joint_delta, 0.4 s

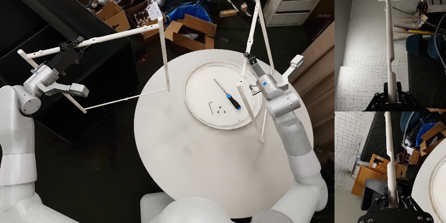R joints 40 53 -16 -104 129 4 -54, 614 -323 426, 96 8 -28, -21 -46 -86, 16. L joints -90 57 74 -61 -7 -39 -17, 653 283 541, 74 -67 5, 1 -6 -100, 16. Camera 128 49 1113, 39 -4 -92, -11 -99 0

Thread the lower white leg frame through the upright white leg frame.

R488498586513527509494484 L501499500497501503503484
